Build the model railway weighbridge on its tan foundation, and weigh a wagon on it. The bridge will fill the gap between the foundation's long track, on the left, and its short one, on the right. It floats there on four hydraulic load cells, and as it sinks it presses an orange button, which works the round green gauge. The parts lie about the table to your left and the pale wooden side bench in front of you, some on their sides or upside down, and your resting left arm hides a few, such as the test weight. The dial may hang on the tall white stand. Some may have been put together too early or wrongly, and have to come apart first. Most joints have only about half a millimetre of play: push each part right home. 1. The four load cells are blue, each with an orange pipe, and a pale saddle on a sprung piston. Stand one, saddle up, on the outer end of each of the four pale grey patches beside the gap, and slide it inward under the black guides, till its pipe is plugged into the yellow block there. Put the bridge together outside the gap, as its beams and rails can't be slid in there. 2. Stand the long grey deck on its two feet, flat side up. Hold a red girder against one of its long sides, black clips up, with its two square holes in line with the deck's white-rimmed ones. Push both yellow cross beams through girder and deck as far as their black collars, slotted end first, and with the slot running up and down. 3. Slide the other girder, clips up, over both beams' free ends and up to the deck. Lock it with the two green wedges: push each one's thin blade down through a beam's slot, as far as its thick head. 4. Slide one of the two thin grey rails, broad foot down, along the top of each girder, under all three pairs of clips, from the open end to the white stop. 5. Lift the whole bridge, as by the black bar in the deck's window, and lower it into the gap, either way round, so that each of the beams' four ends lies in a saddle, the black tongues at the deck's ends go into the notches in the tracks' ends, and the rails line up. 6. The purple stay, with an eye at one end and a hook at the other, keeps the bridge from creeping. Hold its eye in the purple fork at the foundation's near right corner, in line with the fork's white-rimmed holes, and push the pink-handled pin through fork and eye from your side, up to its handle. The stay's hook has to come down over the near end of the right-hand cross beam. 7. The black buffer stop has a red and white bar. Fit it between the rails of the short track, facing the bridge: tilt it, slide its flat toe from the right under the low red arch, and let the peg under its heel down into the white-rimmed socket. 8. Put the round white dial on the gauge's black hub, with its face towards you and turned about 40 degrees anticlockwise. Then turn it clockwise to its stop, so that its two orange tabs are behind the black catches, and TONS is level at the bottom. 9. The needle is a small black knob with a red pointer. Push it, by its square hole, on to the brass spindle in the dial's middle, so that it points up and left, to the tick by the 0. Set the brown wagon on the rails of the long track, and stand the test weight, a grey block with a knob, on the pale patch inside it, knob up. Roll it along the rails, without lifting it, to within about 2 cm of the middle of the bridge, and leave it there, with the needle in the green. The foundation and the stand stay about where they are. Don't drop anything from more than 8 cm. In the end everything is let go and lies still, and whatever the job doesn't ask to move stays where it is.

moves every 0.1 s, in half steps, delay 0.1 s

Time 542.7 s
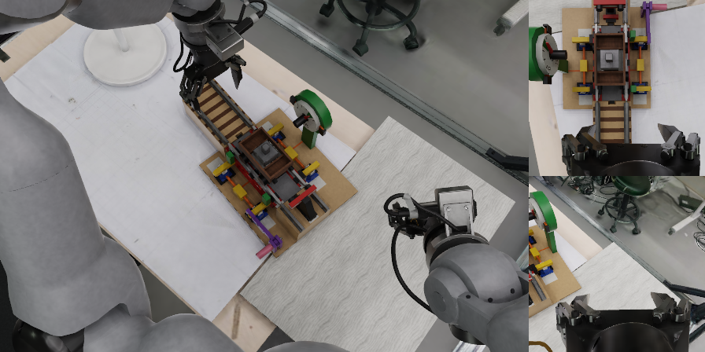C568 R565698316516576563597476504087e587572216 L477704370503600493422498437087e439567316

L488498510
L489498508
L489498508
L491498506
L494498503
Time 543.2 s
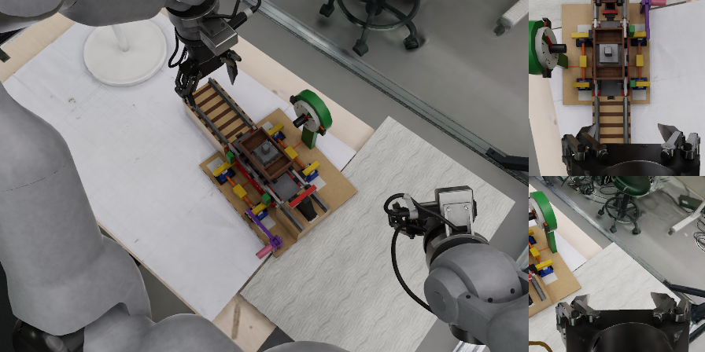C568 R565698316516576563597476504087e587572216 L475703372503600493422498437087e439567316

hold
hold
hold
hold
hold
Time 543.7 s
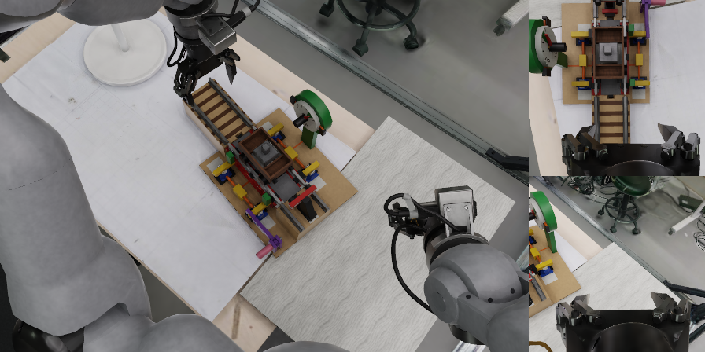C568 R565698316516576563597476504087e587572216 L474703372503600493422498437087e438567316

hold
hold
hold
hold
hold
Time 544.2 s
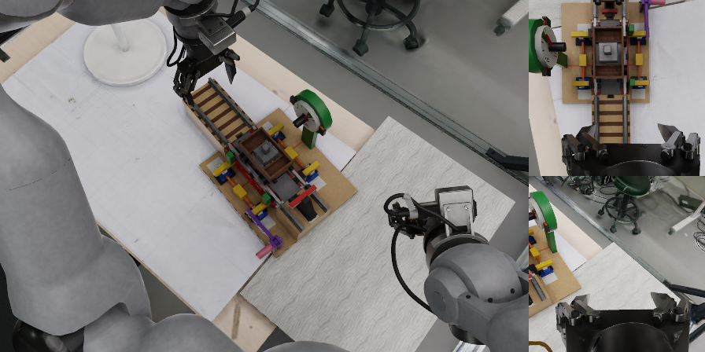C568 R565698316516576563597476504087e587572216 L474703372503600493422498437087e438567316

hold
hold
hold
